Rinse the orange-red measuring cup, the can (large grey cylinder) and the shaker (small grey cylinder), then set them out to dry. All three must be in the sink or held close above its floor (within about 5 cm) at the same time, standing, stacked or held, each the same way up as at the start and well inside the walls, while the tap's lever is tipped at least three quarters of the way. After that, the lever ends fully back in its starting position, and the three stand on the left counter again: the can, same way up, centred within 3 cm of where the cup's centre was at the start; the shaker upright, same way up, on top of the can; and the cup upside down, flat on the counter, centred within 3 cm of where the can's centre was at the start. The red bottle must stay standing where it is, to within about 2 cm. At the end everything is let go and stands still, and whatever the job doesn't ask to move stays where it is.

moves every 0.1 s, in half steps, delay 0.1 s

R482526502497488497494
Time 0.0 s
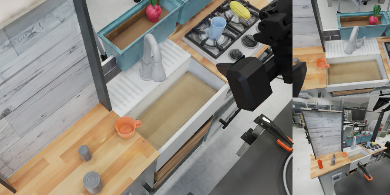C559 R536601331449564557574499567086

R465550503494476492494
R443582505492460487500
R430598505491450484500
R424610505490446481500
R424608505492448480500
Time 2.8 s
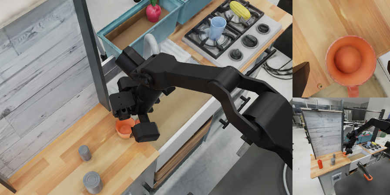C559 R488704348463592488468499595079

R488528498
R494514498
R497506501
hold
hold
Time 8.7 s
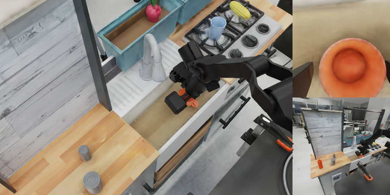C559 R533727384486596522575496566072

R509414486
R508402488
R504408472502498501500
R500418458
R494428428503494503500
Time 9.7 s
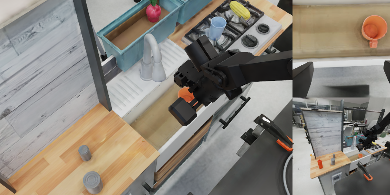C559 R529687354478594527569495572072

R435474394507486509500
R426484397507486509500
R421488400505488510500
R421490398505488510500
R420488402505486510500
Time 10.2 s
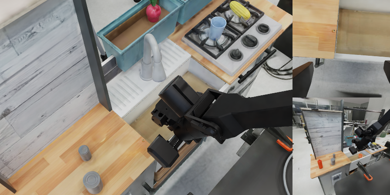C559 R511683328467590529561496580072

R420490402505486510500
R409498415505486510500
R399508426505488510500
R392518447505488510500
R389524461505488510500
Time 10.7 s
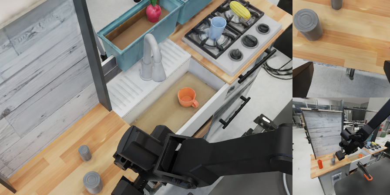C559 R487684308456585528551497586072

R409522476502492507500
R431518480501494504500
R465508492
R490504499
R500500500
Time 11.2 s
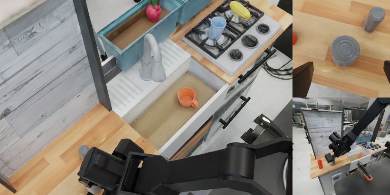C559 R473688304452583527546498589072

hold
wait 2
R488528504499500502491
R476554508499500502491
R468566512
R465562515501500503505
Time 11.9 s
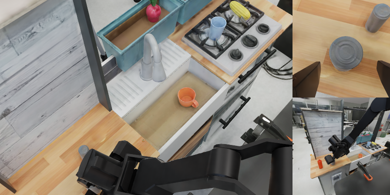C559 R470696306452583527547498588064

R472544513
R482530509
R492512506
R497504501
hold
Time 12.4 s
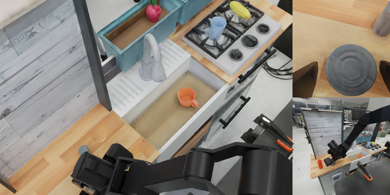C559 R466703308451583528547498588063

hold
hold
R498498499500500500460
R498498499500500500460
R499498502500500500460
R500500500500500500461
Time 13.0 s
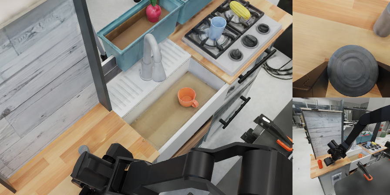C559 R466703308451583528547498588040

R500502500500500500461
R500500500500500500461
R503480497
R506460494
R512444491
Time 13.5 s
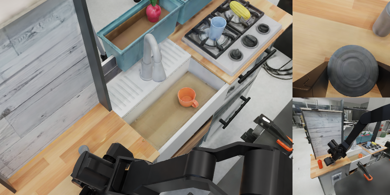C559 R466700308451583528547498588040

R515440488
R510464491
R501486496
hold
hold
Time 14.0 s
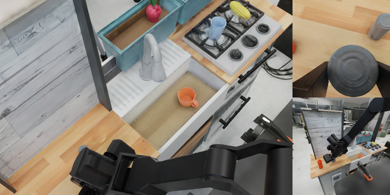C559 R468692306450582527546499589040

hold
R526506528499506497490
R552510557498510495490
R575514582498514493490
R585514589498516493490
R588514593498518493490
R588514595498518495490
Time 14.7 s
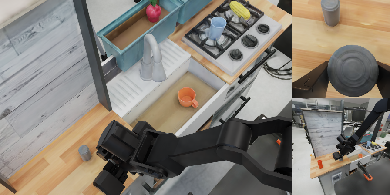C559 R486695325459586532558497581040

R588514595498516495490
R588514593496516494490
R583518589496516492490
R579520589498516495490
R550536569498510495490
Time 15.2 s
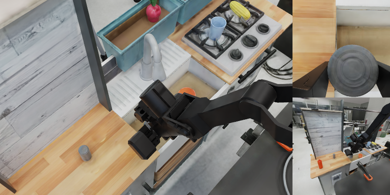C559 R507699347469588535569496572040

R526548552499506497490
R497572533
R484590526
R483582517
R488568511
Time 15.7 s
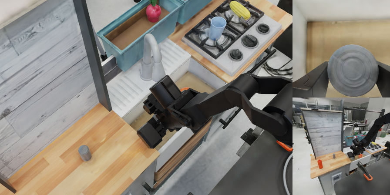C559 R509717356471589535571496570040

R492548506
R494532504
R497514501
R496502501
R500502500
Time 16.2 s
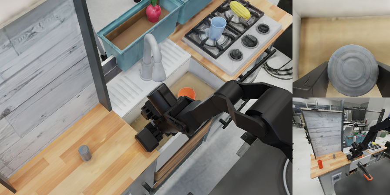C559 R508724357470589535571496570040

hold
R501502498498500499518
R501504498498500499518
R500502500500500500517
hold
hold
